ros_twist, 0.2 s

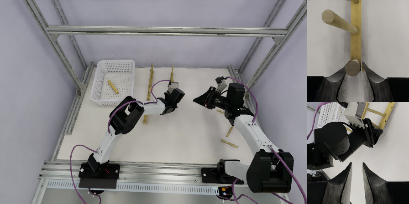R 320 -175 217, 65 67 -36, 32 -67 -67, 16. L 435 -59 33, 81 -10 -58, -12 -99 1, 18. Camera -181 15 928, 56 3 -83, 4 -100 -1

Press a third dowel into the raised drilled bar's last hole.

right_twist: {linear: {x: 0.000, y: 0.000, z: 0.000}, angular: {x: 0.00, y: 0.00, z: 0.00}}
right_gripper: {position: 0.015}
left_twist: {linear: {x: -0.002, y: -0.001, z: -0.002}, angular: {x: -0.02, y: 0.01, z: -0.02}}
left_gripper: {position: 0.000}
